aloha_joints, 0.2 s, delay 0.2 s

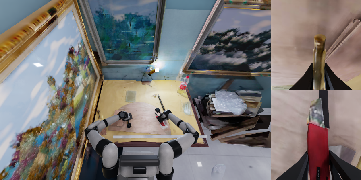R joints -52 51 -67 -86 64 51 -4, 439 -263 63, 17 11 -98, 50 -87 -1, 31. L joints -50 38 -71 -96 -56 -15 -67, 451 104 65, 22 13 -97, -28 96 6, 15. Camera -57 30 1223, 62 -2 -79, -1 -100 2
[-0.878, 0.669, -1.232, -1.667, -0.978, -0.269, -1.161, 0.17, -0.899, 0.898, -1.171, -1.508, 1.122, 0.882, -0.075, 0.34]

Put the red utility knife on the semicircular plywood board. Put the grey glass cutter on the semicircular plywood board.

[-0.870, 0.559, -1.258, -1.658, -1.005, -0.239, -1.213, 0.00, -0.910, 0.803, -1.193, -1.497, 1.018, 0.894, -0.126, 0.00]
